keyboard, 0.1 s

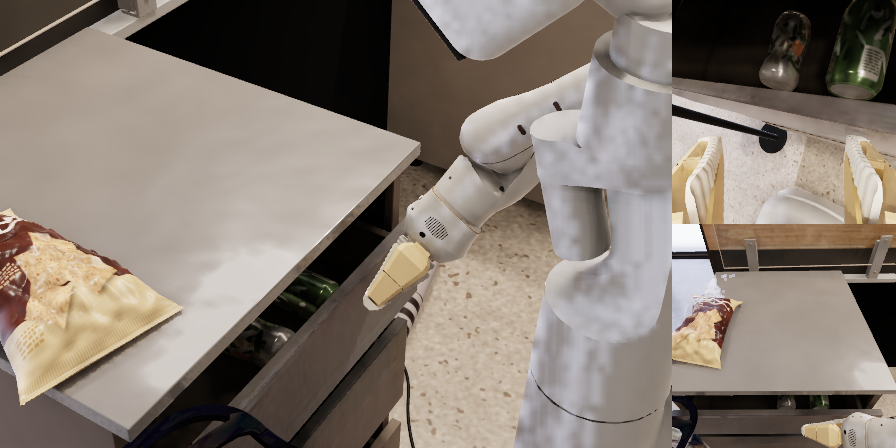R 54 906 977, -66 70 -25, 20 49 85, 96. Camera 777, 0 63 78, 100 0 0

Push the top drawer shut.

> a1 w1
